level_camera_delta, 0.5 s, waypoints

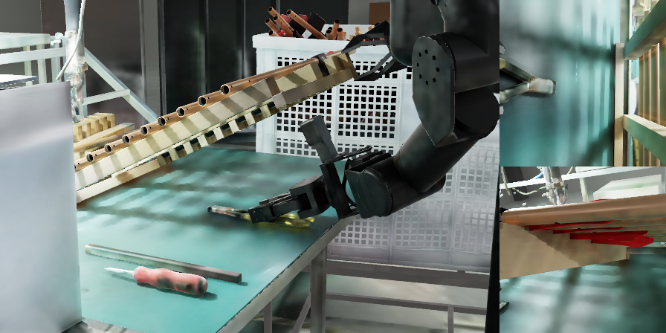R 201 159 1457, -90 43 8, 42 89 -18, 49. L 22 395 1261, -85 38 36, 39 0 92, 42. Camera 412, 0 24 97, 100 0 0

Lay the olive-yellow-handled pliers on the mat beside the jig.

R500500500500500500457 L512485495500500500458
